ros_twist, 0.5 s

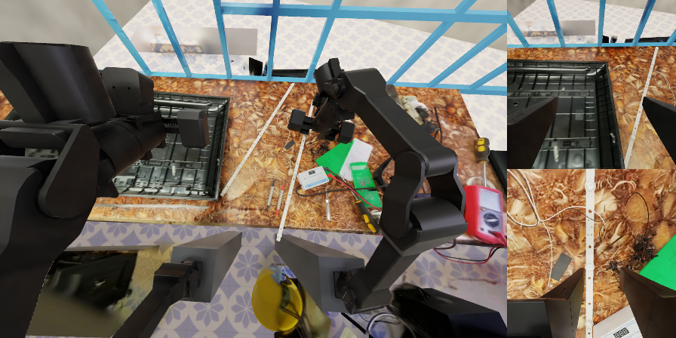R 451 -134 75, 13 -2 -99, -22 -97 -1, 35. L 354 230 281, 78 0 -63, -1 -100 -1, 86. Camera 156 47 561, 32 2 -95, 6 -100 -1

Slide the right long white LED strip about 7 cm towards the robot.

right_twist: {linear: {x: 0.013, y: 0.010, z: -0.072}, angular: {x: 0.03, y: 0.28, z: -0.08}}
right_gripper: {position: 0.032}
left_twist: {linear: {x: 0.000, y: 0.000, z: 0.000}, angular: {x: 0.00, y: 0.00, z: 0.00}}
left_gripper: {position: 0.086}
